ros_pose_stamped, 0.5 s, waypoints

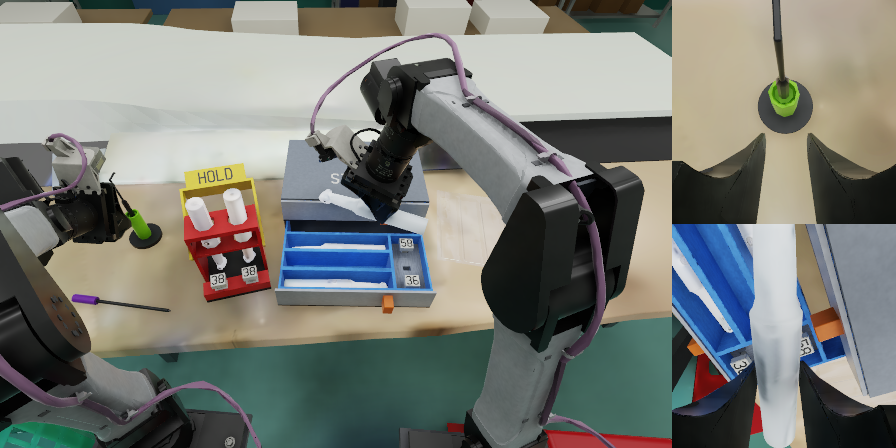R 349 -67 168, 11 25 -96, 95 -31 3, 30. L 327 427 108, 83 3 -56, 3 -100 -1, 31. Camera -69 -6 628, 64 3 -77, 7 -100 2
right_pose: {position: {x: 0.3485, y: -0.0672, z: 0.1678}, orientation: {x: -0.801, y: -0.583, z: -0.120, w: 0.070}}
right_gripper: {position: 0.0302}
left_pose: {position: {x: 0.3272, y: 0.4269, z: 0.1083}, orientation: {x: -0.883, y: -0.011, z: -0.470, w: 0.011}}
left_gripper: {position: 0.0310}

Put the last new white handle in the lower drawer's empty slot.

right_pose: {position: {x: 0.3162, y: -0.0197, z: 0.1322}, orientation: {x: -0.699, y: -0.698, z: -0.112, w: 0.106}}
right_gripper: {position: 0.0000}
left_pose: {position: {x: 0.3273, y: 0.4270, z: 0.1083}, orientation: {x: -0.882, y: -0.011, z: -0.470, w: 0.011}}
left_gripper: {position: 0.0316}
